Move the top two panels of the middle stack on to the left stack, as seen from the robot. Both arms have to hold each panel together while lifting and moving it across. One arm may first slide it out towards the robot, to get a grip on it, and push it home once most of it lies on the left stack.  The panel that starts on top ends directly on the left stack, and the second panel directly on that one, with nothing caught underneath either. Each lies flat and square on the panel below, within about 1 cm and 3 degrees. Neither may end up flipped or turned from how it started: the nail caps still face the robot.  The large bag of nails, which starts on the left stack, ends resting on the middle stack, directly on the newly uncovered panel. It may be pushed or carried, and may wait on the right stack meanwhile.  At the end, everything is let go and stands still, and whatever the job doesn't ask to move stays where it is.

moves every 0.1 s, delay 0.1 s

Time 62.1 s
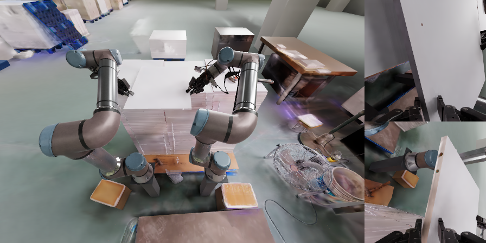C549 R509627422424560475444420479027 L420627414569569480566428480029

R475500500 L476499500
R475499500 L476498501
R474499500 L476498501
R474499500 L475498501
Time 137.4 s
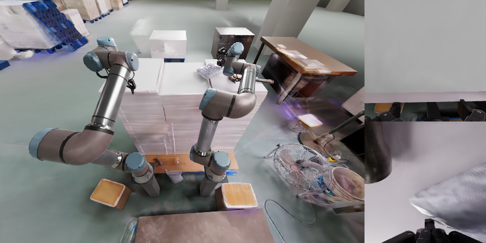C549 R587630525499569572400501498000 L408632423500600500600500502088

R478501484 L499500516
R478502484 L499499515
R478502483 L499499514
R480502485 L500499513
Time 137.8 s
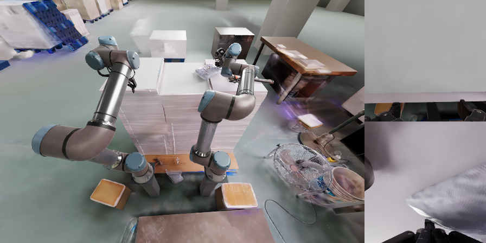C549 R582630521499569572400501498000 L408632427500600500600500502088

R480502485 L500499509
R480502485 L500499507
R479502484 L500500504
R481502486 L500500503
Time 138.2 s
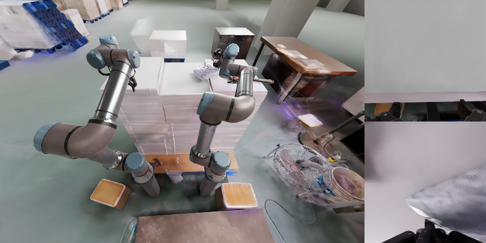C549 R578630518499569572400501498000 L407632429500600500600500502088

R482502486 L500498496
R482502486 L500495491
R482502486 L501490488
R481502485 L501486486
